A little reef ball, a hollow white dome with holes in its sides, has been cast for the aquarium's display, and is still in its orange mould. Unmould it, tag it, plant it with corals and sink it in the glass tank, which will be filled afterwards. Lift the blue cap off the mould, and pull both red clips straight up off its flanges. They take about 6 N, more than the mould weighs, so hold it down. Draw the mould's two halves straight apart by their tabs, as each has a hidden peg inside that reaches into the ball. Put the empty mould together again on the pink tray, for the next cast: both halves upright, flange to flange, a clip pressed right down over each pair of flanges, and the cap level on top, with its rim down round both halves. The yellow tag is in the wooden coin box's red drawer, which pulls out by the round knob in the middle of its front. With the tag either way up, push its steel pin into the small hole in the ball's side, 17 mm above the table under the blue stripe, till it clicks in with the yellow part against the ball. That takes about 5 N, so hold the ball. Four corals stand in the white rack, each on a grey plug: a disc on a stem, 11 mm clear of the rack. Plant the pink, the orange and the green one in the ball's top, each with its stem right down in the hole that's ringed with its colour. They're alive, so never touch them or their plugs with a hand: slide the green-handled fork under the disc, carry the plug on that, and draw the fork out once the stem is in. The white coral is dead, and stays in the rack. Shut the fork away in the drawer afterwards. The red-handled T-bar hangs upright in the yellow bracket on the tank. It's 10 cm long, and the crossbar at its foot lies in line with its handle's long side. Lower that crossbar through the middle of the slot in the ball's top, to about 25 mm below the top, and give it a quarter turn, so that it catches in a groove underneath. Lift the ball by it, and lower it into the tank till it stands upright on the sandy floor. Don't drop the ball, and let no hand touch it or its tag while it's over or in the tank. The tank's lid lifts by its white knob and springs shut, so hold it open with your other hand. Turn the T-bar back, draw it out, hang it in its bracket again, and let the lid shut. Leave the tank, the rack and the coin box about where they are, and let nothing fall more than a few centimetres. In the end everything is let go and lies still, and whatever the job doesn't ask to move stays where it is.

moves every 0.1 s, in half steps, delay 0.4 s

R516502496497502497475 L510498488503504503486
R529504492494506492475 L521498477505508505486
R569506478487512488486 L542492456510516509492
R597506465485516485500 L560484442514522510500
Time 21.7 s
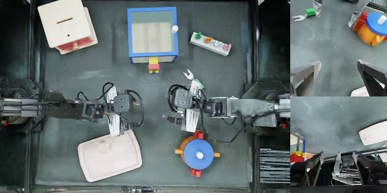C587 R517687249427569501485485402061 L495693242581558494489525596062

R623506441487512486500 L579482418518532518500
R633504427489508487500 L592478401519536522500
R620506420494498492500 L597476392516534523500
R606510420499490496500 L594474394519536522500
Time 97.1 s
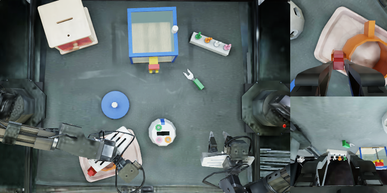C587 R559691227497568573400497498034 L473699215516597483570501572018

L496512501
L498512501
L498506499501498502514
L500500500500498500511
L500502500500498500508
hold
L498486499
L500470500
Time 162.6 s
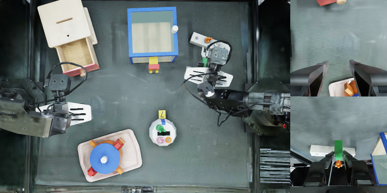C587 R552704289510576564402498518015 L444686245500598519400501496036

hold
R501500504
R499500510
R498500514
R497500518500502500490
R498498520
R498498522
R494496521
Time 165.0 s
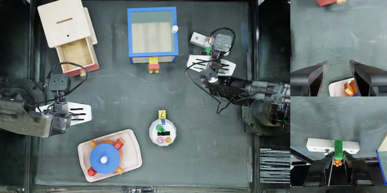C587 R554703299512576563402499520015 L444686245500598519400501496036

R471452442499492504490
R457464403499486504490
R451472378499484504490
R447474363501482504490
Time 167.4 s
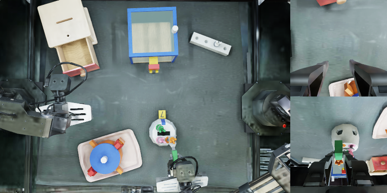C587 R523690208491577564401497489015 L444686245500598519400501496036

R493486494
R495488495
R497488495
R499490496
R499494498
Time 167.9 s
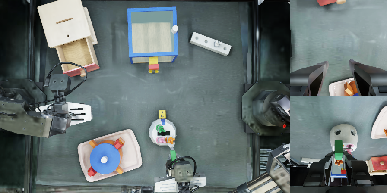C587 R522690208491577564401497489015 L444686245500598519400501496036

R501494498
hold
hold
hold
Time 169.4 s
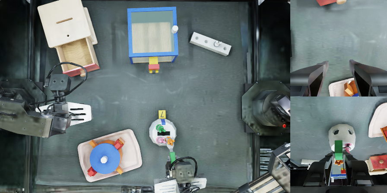C587 R521688207489578562401494490015 L444686245500598519400501496036

R502528501
R500528500503500497490
R500530500
R502526501503500497490
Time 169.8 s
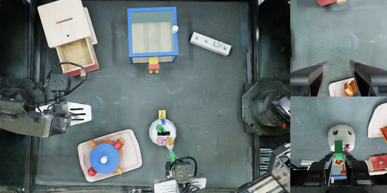C587 R521689207489578561401493490015 L444686245500598519400501496036

R504526501504500495490
R504520501
R504518501
R502514501
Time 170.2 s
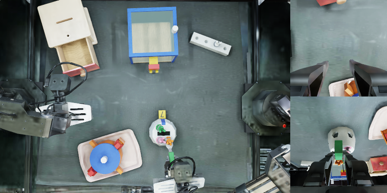C587 R520691206489578562401494490015 L444686245500598519400501496036

R502512501
R504512501
R502512501
R502508501
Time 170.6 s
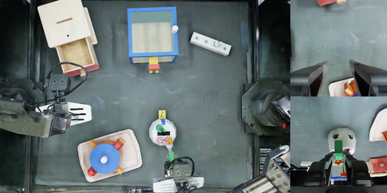C587 R520692206490578562401495490015 L444686245500598519400501496036

R502506501
hold
hold
hold
hold
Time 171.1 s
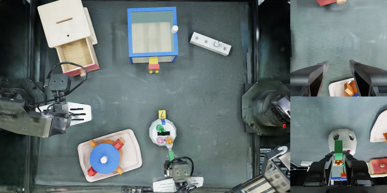C587 R521694207490577563401496490015 L444686245500598519400501496036

hold
R504502495
R505502491500496500490
R507500483500494500490
R506500479500492500490
R508500479500492500490
R508498479500492500490
R508498479500490500490
R506498479500490500490
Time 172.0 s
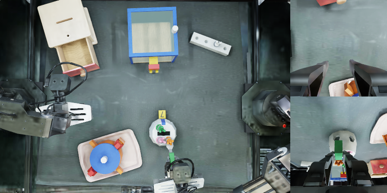C587 R521694205490577563401496488015 L444686245500598519400501496036

R507494475500494500490
R507492467
R508472457
R508454448
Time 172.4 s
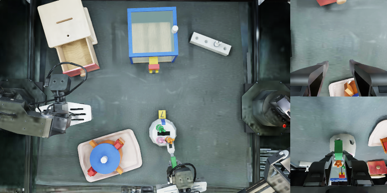C587 R523694201487577562401497484015 L444686245500598519400501496036

R502430465499494502490
R496418486499492502490
R473410522499488502490
R457404548497486503490
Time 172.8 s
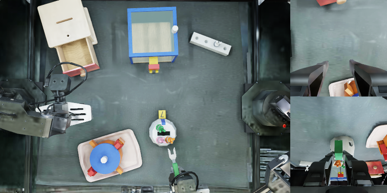C587 R524692196486577562402497482015 L444686245500598519400501496036

R433424583497484503490
R416446607497484503490
R408480621499484504490
R408504628499484504490
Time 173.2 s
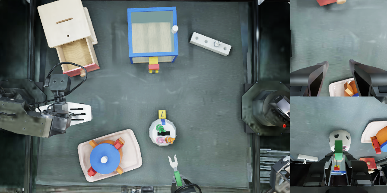C587 R524681194483577562403499474015 L444686245500598519400501496036

R409524624499482504490
R410534622499482504490
R413542619499484502490
R413550617499484502490
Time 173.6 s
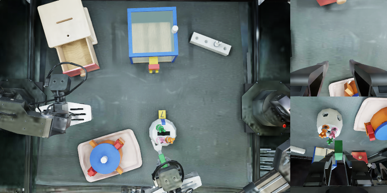C587 R512674208477577559406499465015 L444686245500598519400501496036

R416564615499484502490
R416570613499482502490
R419574612502482501490
R417578610502480501490
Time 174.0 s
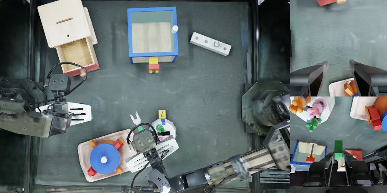C587 R494681231469577555412498453015 L444686245500598519400501496036

R425572597499480502490
R429558584499480504490
R448544558499484504490
R462532537500486506490
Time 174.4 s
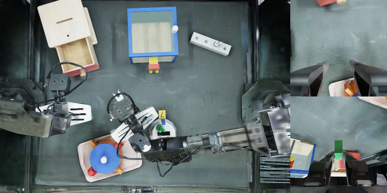C587 R482692248464577552417499444015 L444686245500598519400501496036

R477526516500492506490
R487526509
R495522509
R498516508
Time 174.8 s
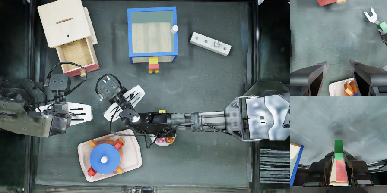C587 R472706263459578548424500435015 L444686245500598519400501496036

R500508508
R500502506
R500498508
R500496508
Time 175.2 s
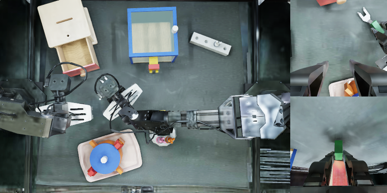C587 R469711264456577546427499432015 L444686245500598519400501496036

R500498508
R500496508
R500496506
R500496506
R501496504
hold
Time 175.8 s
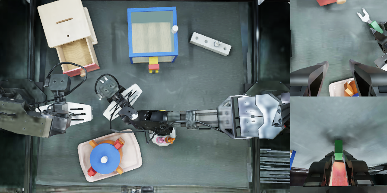C587 R469712264456577546427499432015 L444686245500598519400501496036

R500496500
R499496498
R498496499
R498496499
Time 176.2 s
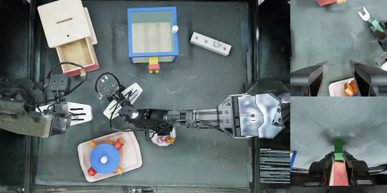C587 R469713265456577546427499432015 L444686245500598519400501496036

R498496499
R498496499
R498496499
R498496499
R498496499
R498496499
hold
R498496499
hold
hold
hold
R500498500500500500520
R501498498500498500520
R500500500500500500515
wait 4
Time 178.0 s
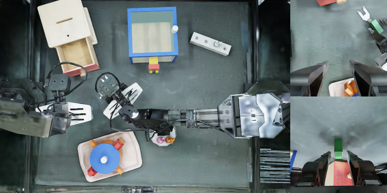C587 R469712265455577546427498432033 L444686245500598519400501496036

R504492493 L503504505500514500500
R510482486 L506508510500528500500
R518456480 L512514518502552501500
R525440476 L516518523502570499500
R536422475 L517522528502578499500
R547408482 L519524528501582498500
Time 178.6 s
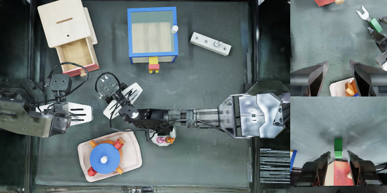C587 R469711265455576547426498432033 L444686245501598519400501502036

R562408486 L519524528501582498500
R574410490 L520524526501580498500
R592432491 L518524524501580498500
R603450488 L518526524500580500500
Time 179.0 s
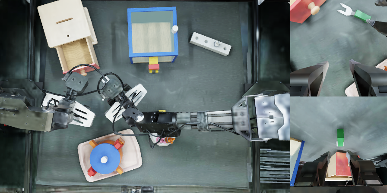C587 R474700263455576547426498433033 L446689248509598517411500546036

R609476489 L518524524498580499500
R608492491 L518524524498580499500
R585504493 L519526522498580499500
R558506493 L519524522498578499500
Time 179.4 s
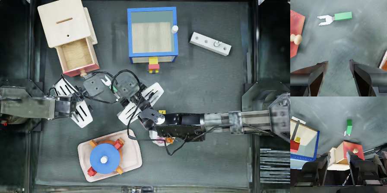C587 R487683262455576547426497433033 L449693252518598511449500586036

R531510494 L521522521499578498500
R514514494 L523520521499578498500
R504514493 L527516522497578495500
R504516495 L526516524497578497500
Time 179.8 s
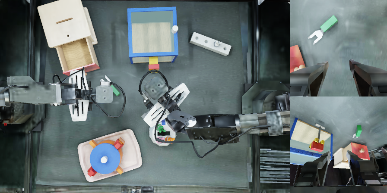C587 R503679261455576547426497433033 L451696256520598502495499600036

R504516495 L521512521499560498500
R504516495 L519506514499542498500
R499512496 L513500506499520498500
R499510496 L510498503497506497500
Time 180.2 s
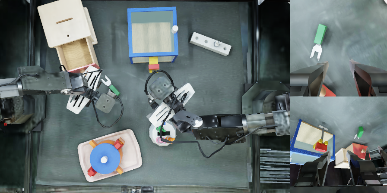C587 R506679261455576547426497433033 L453701261516598490554500584036

R501508498 L508496502
R500506500 L508496502
L508496502
L508496502
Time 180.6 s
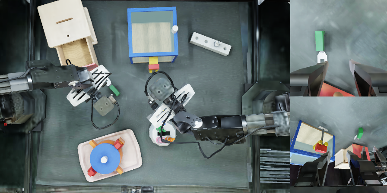C587 R506680261455576546426498432033 L455703264513598486573500568036

L505496504
L504498501
hold
hold
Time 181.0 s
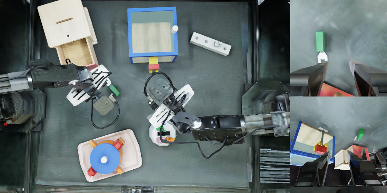C587 R506680260455576547426498432033 L455703264514598485573500568036

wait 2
L513506504
L528514510502498501500
L550524514
L564532518500496500500
L549540510
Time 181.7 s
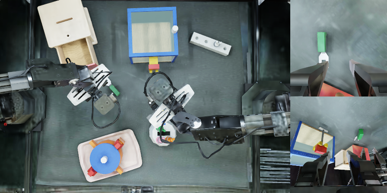C587 R506680260455576547426498432033 L456703264514598485573500568036

L531544500
L514538496
L508530494
L502518492
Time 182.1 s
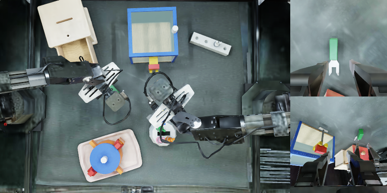C587 R506680260455576547426498432033 L464708267514598485572500569036

L498508491
L496504491
L494502492
L494502492
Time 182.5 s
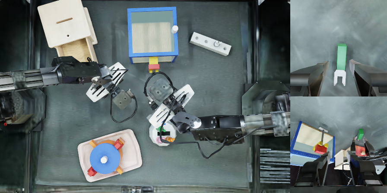C587 R506680260455576547426498432033 L467714267515598485571500571036

L496500493
L496502493
L497502495
hold
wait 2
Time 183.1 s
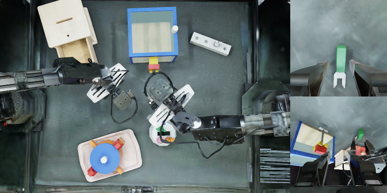C587 R506680260455576547426498432033 L467714267515598485571500570036

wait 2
L500498500500500500464
L499498502502500501464
L499498502502500501479
L502498501501500498485
